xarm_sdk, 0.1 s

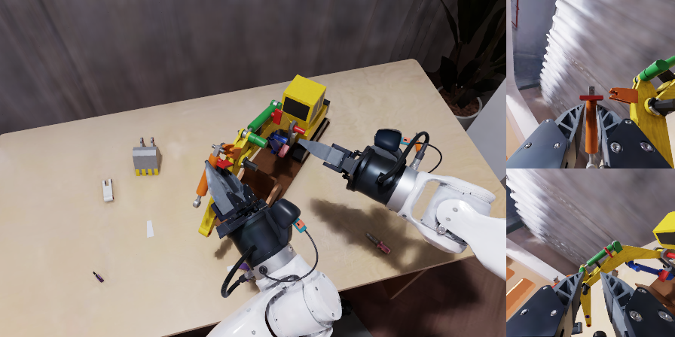R 445 -118 270, 71 71 0, 42 -43 -80, 27. L 421 48 290, 86 35 37, 51 -53 -68, 16. Camera 84 62 819, 52 -12 -84, -23 -97 0
right.set_servo_cartesian([444.8, -118.1, 270.5, -90.1, -36.8, -45.1])
right.set_gripper_position(267)
left.set_servo_cartesian([421.3, 47.6, 290.0, -61.6, -39.4, -86.7])
left.set_gripper_position(157)

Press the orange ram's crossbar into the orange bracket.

right.set_gripper_position(275)
left.set_servo_cartesian([422.3, 43.5, 282.9, -62.1, -39.3, -85.8])
left.set_gripper_position(0)
